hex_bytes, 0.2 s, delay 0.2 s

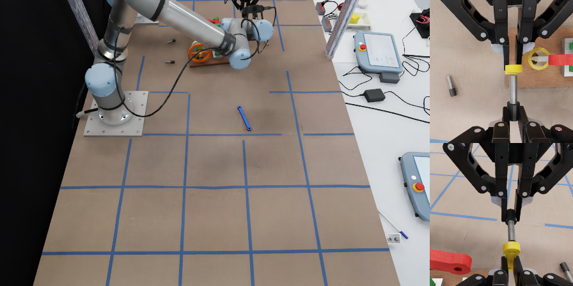R 147 864 1151, -12 57 81, 99 0 15, 11. L 139 835 1214, 1 100 -7, -99 0 -13, 13. Camera 1018, 0 86 51, 100 0 0

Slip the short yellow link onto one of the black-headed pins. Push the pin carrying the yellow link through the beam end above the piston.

800800800800800800FFF80080480E80E8377EBFFF
